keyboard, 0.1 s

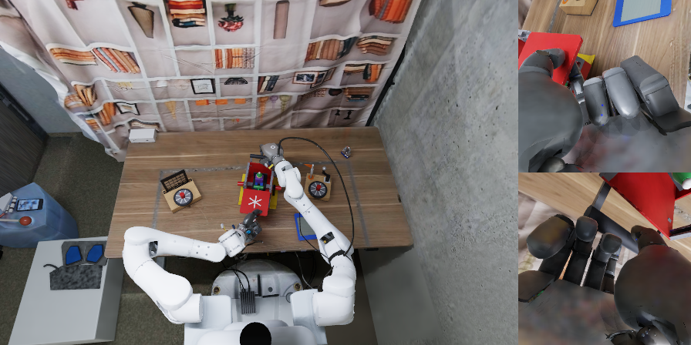R 17 1235 819, -23 94 26, -14 24 -96, 17, tips -45 -145 237, -44 -172 236, -11 -127 173, 11 -126 167, 23 -134 140. L 10 1254 540, 79 5 61, -1 100 -8, 2, tips -63 158 215, -65 168 217, -32 149 128, -13 151 125, 2 165 111. Camera 1419, 0 86 51, 100 0 0

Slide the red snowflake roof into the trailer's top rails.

R> x17 L> f2 w4 x2
